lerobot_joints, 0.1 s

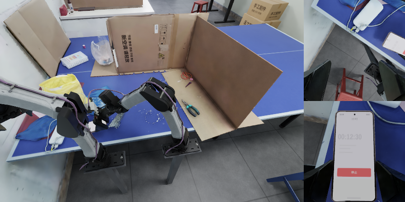R joints 57 114 67 11 -37 -25, 199 255 79, -14 87 -47, 98 17 2, 76. L joints 79 89 116 -92 23 39, 97 476 330, 45 31 -84, 57 -82 1, 87. Camera -306 14 793, 66 -12 -75, -18 -98 0
{"right_j1.pos": 56.8, "right_j2.pos": 113.9, "right_j3.pos": 67.3, "right_j4.pos": 10.7, "right_j5.pos": -36.9, "right_j6.pos": -24.7, "right_grip.pos": 87, "left_j1.pos": 79.4, "left_j2.pos": 88.6, "left_j3.pos": 115.9, "left_j4.pos": -92.5, "left_j5.pos": 22.8, "left_j6.pos": 39.3, "left_grip.pos": 100}

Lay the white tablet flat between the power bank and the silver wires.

{"right_j1.pos": 59.3, "right_j2.pos": 120.3, "right_j3.pos": 70.3, "right_j4.pos": 15.7, "right_j5.pos": -34.7, "right_j6.pos": -23.7, "right_grip.pos": 39, "left_j1.pos": 79.4, "left_j2.pos": 88.6, "left_j3.pos": 115.9, "left_j4.pos": -92.5, "left_j5.pos": 22.8, "left_j6.pos": 39.3, "left_grip.pos": 100}
